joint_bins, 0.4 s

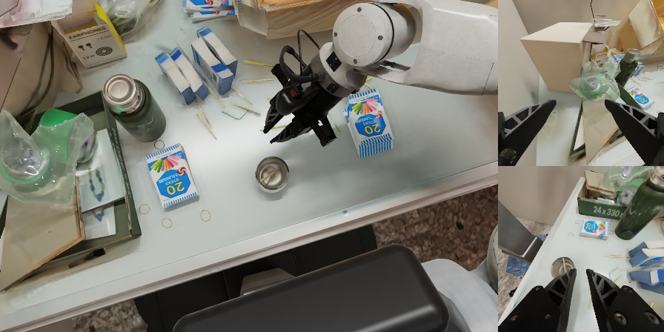R joints -39 -28 9 -107 23 12 53, 280 -90 122, -18 60 -78, 97 24 -4, 19. L joints 130 -75 -151 -121 -7 30 -72, 250 416 229, 75 -29 -59, -37 -93 0, 82. Camera 110 13 890, 17 -6 -98, -32 -95 0

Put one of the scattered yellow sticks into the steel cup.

146 102 98 136 154 169 91 61 128 128 128 128 128 128 128 255
